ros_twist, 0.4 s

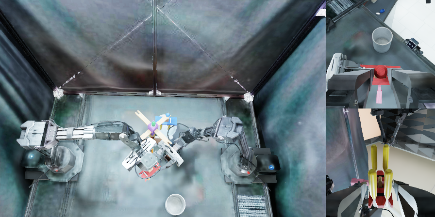R -41 -26 176, -69 69 24, -70 -71 1, 35. L -70 9 293, -42 -42 -81, -72 70 1, 19. Camera -253 -18 1228, 43 -3 -90, 1 -100 3

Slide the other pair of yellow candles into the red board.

right_twist: {linear: {x: -0.006, y: 0.010, z: -0.013}, angular: {x: 0.00, y: 0.00, z: 0.00}}
right_gripper: {position: 0.000}
left_twist: {linear: {x: 0.000, y: 0.000, z: 0.000}, angular: {x: 0.00, y: 0.00, z: 0.00}}
left_gripper: {position: 0.000}
